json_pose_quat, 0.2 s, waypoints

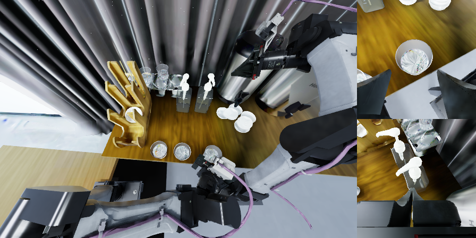R 440 -255 318, 45 81 -38, 87 -50 -2, 0. L 112 -158 112, 79 -51 -35, -54 -84 -1, 86. Camera 54 -10 586, 51 -1 -86, -1 -100 0
{"right": {"position": [0.440, -0.255, 0.318], "rotation": [0.285, -0.721, -0.412, -0.478], "gripper": 0.000}, "left": {"position": [0.112, -0.158, 0.112], "rotation": [0.158, 0.788, -0.234, 0.547], "gripper": 0.086}}

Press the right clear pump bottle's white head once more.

{"done": true}
